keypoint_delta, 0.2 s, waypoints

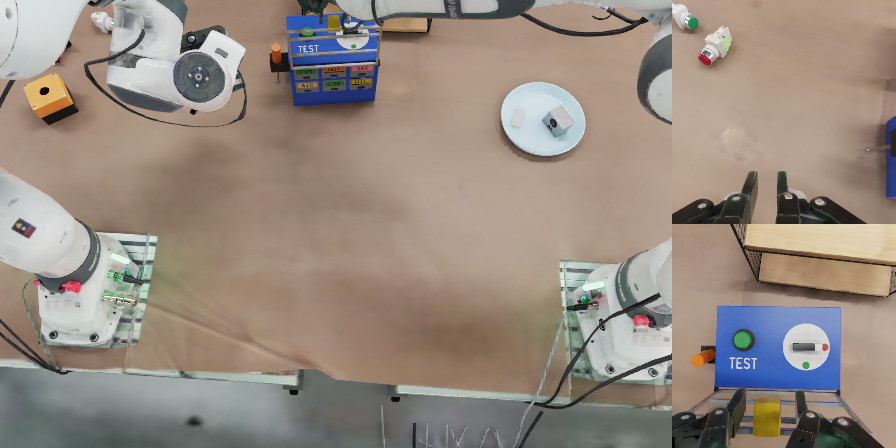R -2 790 682, 0 98 18, 100 -1 7, 42. L -249 929 615, -18 85 49, 94 0 34, 16. Camera 1061, 0 94 34, 100 0 0

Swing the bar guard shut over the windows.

R500499501539500503460501497 L500500500504500501496500498
